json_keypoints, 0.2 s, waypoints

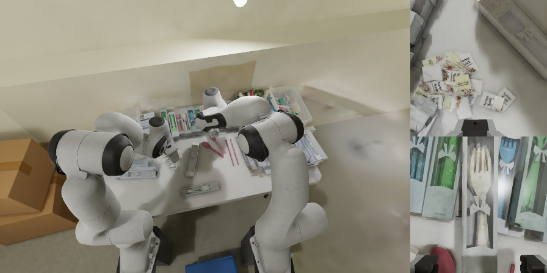R 597 -50 102, 0 -3 -100, 35 -94 3, 69. L 426 198 102, 1 0 -100, -79 -61 -1, 0. Camera -164 -18 1148, 55 1 -84, -1 -100 -2
{"right": {"points": [596.0, -46.1, 222.1, 580.9, -8.1, 100.9, 612.2, -91.2, 103.5]}, "left": {"points": [424.1, 197.9, 221.8, 418.0, 192.1, 101.7, 433.8, 204.4, 102.0]}}

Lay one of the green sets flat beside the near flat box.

{"right": {"points": [601.4, -44.2, 219.0, 586.0, -2.3, 98.9, 617.0, -87.0, 99.2]}, "left": {"points": [424.0, 197.8, 221.4, 418.0, 192.1, 101.2, 433.9, 204.3, 101.5]}}
